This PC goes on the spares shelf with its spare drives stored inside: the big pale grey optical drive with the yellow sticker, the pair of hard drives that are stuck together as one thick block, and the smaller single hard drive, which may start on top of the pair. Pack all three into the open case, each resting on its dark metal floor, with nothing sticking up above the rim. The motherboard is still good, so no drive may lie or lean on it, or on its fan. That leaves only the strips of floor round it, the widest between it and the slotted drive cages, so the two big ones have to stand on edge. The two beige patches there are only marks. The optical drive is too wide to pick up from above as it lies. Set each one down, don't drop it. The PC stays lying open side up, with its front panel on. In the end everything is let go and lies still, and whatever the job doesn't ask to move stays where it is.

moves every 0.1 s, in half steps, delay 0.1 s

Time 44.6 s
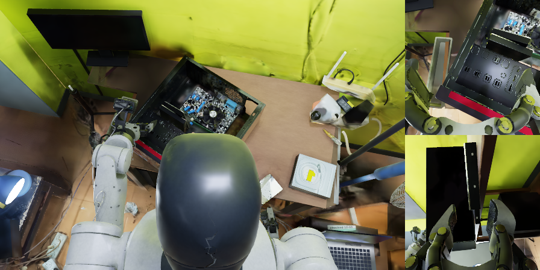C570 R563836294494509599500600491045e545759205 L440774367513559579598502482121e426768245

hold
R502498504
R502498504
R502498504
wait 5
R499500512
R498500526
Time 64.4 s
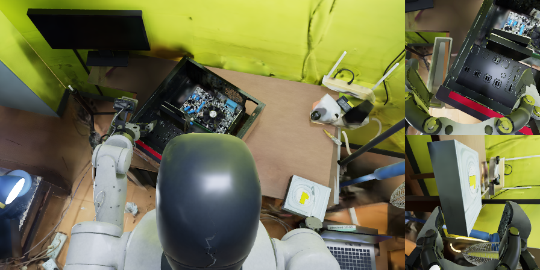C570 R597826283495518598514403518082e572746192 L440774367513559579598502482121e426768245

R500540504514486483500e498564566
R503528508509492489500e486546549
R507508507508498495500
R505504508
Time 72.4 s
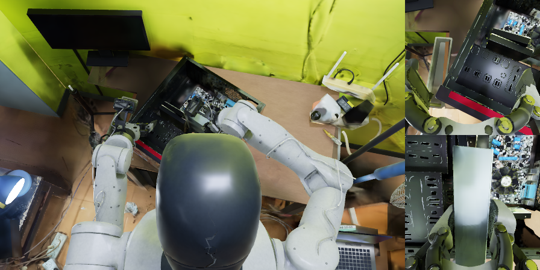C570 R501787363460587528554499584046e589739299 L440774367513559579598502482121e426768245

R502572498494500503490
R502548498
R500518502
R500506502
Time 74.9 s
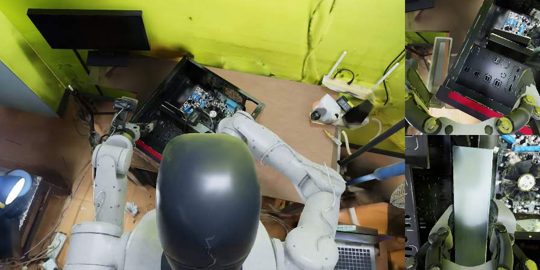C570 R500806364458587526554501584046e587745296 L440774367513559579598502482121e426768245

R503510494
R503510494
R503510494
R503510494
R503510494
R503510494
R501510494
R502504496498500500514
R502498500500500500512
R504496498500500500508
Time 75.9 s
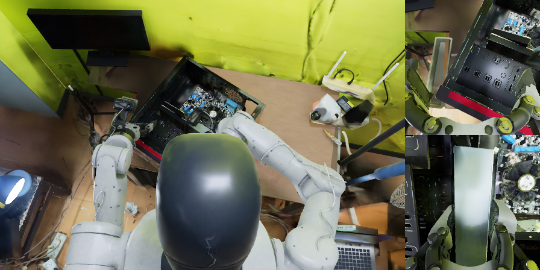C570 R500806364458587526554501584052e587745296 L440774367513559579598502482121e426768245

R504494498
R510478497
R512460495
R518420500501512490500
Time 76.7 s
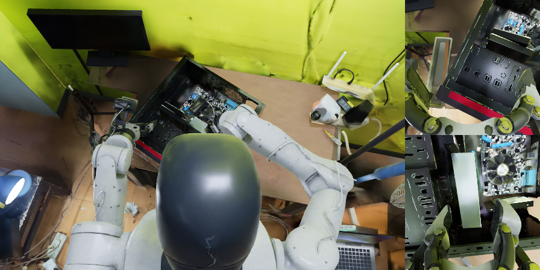C570 R507782364468588536568495573060e592739297 L440774367513559579598502482121e426768245

R546472502521514532507
R541504492512512525506
R531510491505508514500
R514506495501502506500
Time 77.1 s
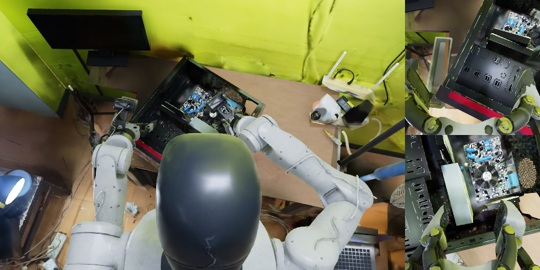C570 R514775366457574551576499565070e603740287 L440774367513559579598502482121e426768245

R508506495
R502502496
R502504498
R502504498
R502502498
hold
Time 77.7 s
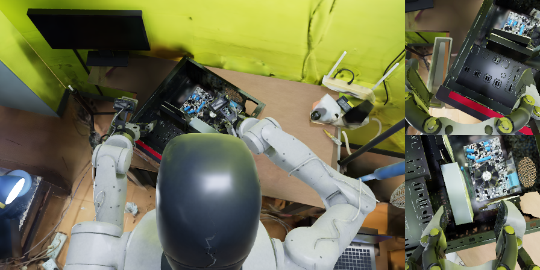C570 R515775365457574551576500565070e604740286 L440774367513559579598502482121e426768245

hold
hold
hold
hold
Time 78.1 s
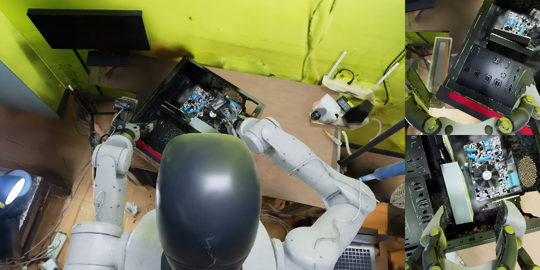C570 R515775365457575551576500565070e604740286 L440774367513559579598502482121e426768245

hold
hold
hold
hold
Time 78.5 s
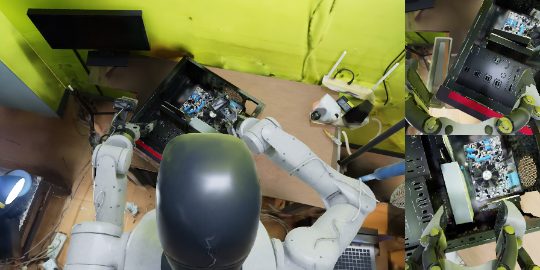C570 R515776365457575551576500565070e604740286 L440774367513559579598502482121e426768245

hold
hold
hold
hold
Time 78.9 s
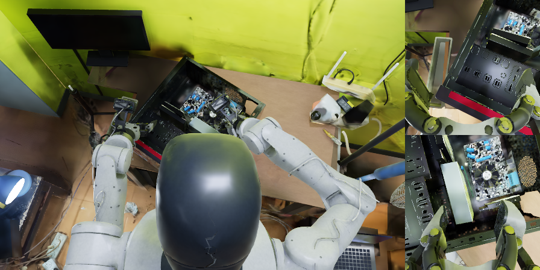C570 R515776365457575551576500565070e604740286 L440774367513559579598502482121e426768245

done
